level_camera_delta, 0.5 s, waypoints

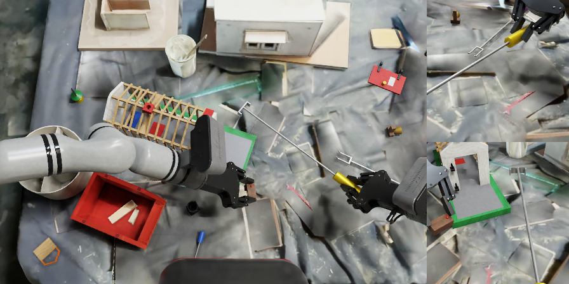R 270 771 172, -50 76 41, 64 0 77, 18. L 61 782 164, 70 71 -6, 4 -13 -99, 35. Camera 853, -1 95 32, 100 1 0

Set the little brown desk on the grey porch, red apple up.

R500500500500500500482 L521477530490459538493
